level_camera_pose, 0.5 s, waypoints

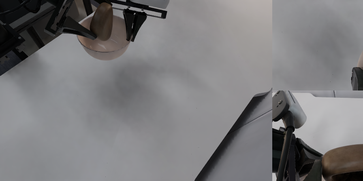R -84 297 331, 79 59 -17, -38 25 -89, 76. L -16 389 367, -19 76 -62, -96 -27 -4, 4. Camera 545, 0 89 46, 100 0 0
R479574333579559483462525411076 L496597342481576438404473496004

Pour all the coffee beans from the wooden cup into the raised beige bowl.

R473573336596527494488522403035 L497593342477577440404473502000
